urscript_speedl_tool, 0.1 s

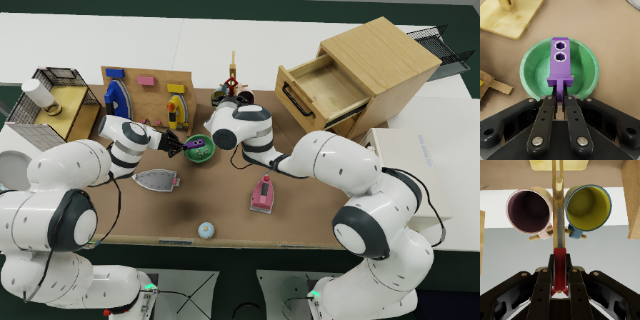R -27 768 700, 3 46 89, -100 -2 4, 16. L -232 969 588, 64 74 20, 29 1 -96, 9. Camera 1046, 1 88 48, 100 -1 0

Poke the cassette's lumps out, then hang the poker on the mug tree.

speedl(in_tool([0.003, -0.001, 0.000, 0.00, 0.00, 0.00]), a=5) # right
rq_move(254) # right
speedl(in_tool([0.000, 0.000, 0.000, 0.00, 0.00, 0.00]), a=5) # left
rq_move(255) # left
